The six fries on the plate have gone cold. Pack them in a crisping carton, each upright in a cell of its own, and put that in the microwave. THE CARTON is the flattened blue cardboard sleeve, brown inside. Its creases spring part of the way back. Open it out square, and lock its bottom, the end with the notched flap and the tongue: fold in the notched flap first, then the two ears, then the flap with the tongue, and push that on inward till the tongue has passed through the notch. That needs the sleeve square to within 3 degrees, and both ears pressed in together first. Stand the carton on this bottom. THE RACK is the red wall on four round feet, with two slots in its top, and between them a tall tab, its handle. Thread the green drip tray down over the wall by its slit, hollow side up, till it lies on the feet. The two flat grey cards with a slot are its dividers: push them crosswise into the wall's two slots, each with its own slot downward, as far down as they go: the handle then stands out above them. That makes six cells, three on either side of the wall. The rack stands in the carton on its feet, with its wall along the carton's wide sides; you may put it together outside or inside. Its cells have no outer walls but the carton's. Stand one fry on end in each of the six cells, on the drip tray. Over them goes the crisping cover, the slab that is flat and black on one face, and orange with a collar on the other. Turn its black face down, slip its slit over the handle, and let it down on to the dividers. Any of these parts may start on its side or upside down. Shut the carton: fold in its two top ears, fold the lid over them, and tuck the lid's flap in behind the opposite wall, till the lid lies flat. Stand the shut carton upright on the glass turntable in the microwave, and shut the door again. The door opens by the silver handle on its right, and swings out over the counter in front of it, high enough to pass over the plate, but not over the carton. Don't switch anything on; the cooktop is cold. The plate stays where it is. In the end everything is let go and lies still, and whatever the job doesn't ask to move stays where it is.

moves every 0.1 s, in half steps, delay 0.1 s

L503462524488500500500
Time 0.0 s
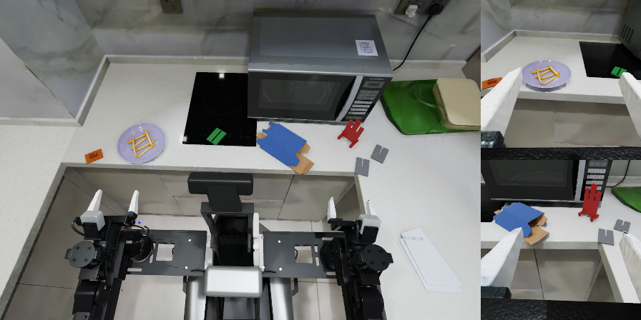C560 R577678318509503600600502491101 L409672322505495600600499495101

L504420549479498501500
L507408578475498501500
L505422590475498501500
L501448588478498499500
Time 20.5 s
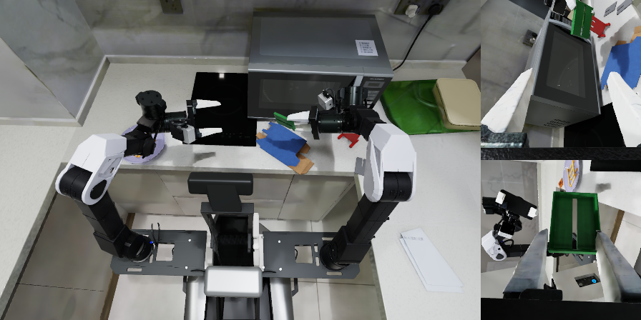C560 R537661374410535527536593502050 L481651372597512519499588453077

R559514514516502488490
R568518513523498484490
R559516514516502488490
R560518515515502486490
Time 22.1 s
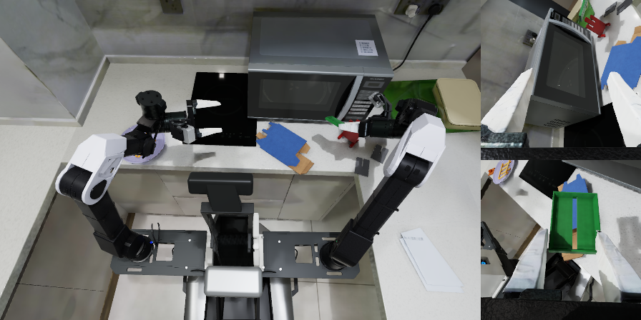C560 R581673380425548546566554552050 L481651372597512519498588453077

R569520510523498484490
R562518510516502488490
R562520510516502488490
R569520510525498483490
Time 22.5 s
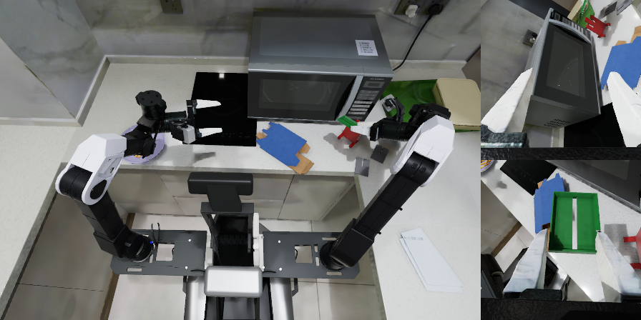C560 R594677382430548553571538560050 L481651372597512519498588453077

R559518509518500487490
R561520508516500488490
R559518509520498486490
R557518510517500490490
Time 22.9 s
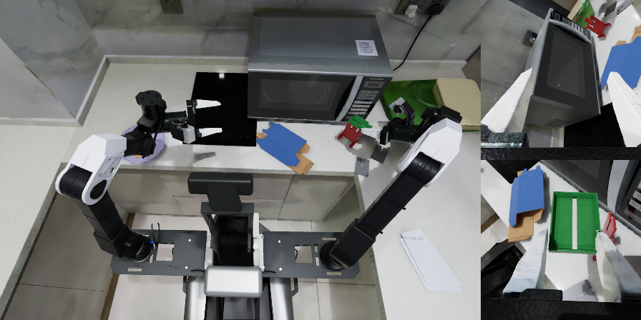C560 R605680384434548558572519566050 L481651372597512519498588453077

R538512505510502497490
R530510503509500495490
R528508504512498493490
R529506506510500494490
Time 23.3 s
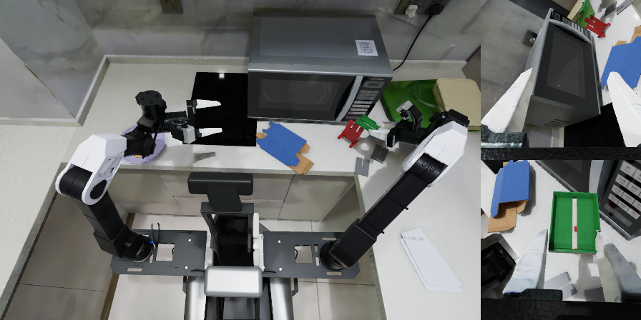C560 R612682385436546562573510568050 L481651372597512519498588453077

R525508503507500496490
R521506504507500496490
R519504505507500496490
R518504503507500496490
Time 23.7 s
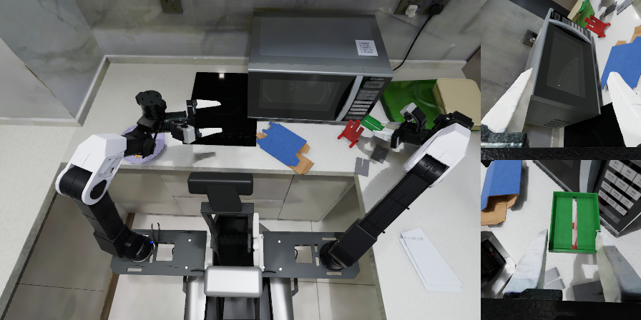C560 R616683385438546563573504569050 L481651372597512519498588453077

R518502503508500498490
R518502503506500499490
R513502502
R505502501
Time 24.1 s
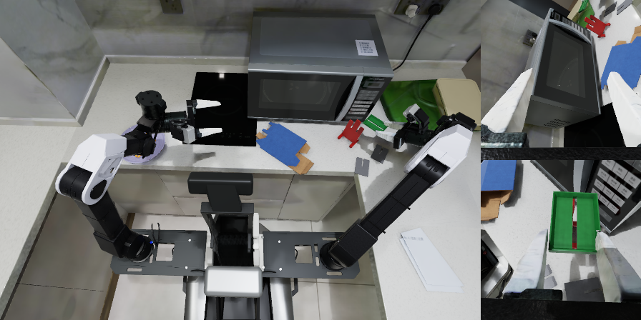C560 R619684386438544565572500569050 L481651372597512519498588453077

hold
hold
hold
hold
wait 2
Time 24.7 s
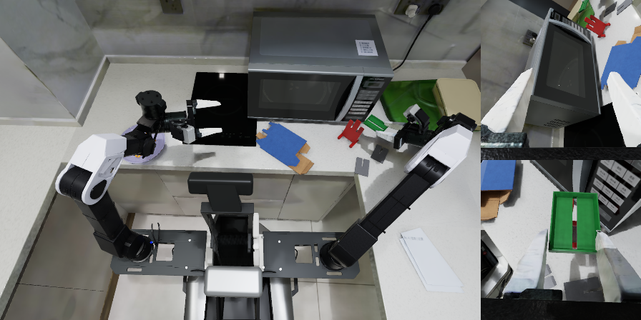C560 R620684386438544565572500569050 L481651372597512519498588453077

R483502519501502497490
R468504536499504498490
R461500528
R463494524502500496490
R469498523
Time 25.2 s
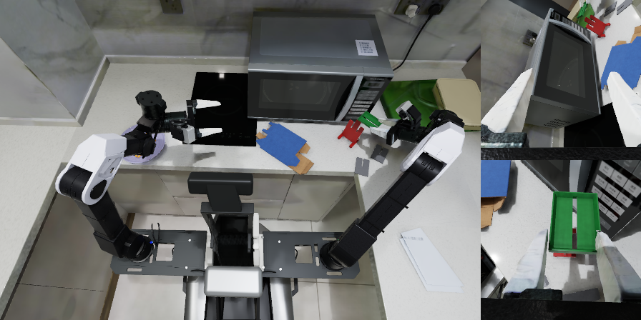C560 R616685391440544567574500567050 L481651372597512519498588453077

R470498520
R474498518499500498490
R480500514
R485500506
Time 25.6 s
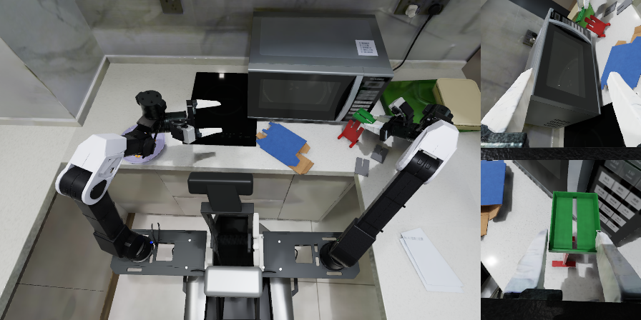C560 R612686395442544568575499566050 L481651372597512519498588453077

R490504503
R494510501
R494514501
R492516502
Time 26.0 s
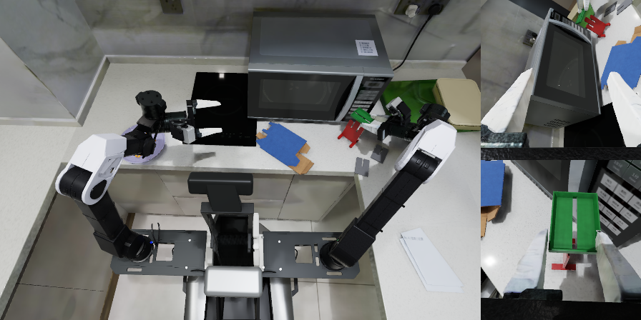C560 R611687396442544568575498566050 L481651372597512519498588453077

R495514503
R494508501
R496506500
R496504500
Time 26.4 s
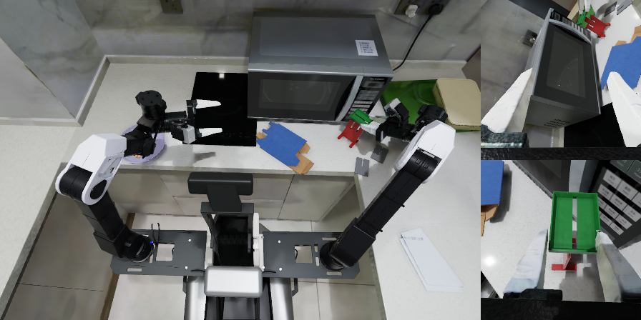C560 R611688396442544568575498566050 L481651372597512519498588453077

R496502500
R496502500
R497502499
R498502501
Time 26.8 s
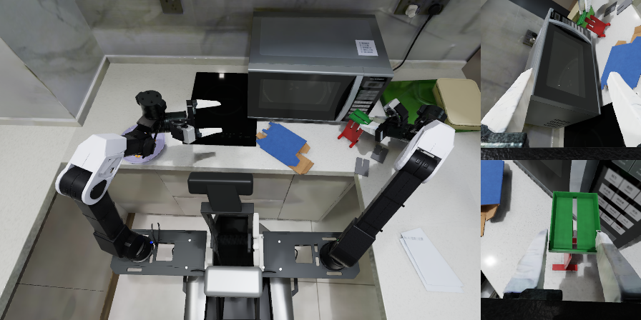C560 R610688396442545568575498566050 L481651372597512519498588453077

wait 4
R501504497498496501490
R500508496495490503490
R503508498497494502490
R504508502
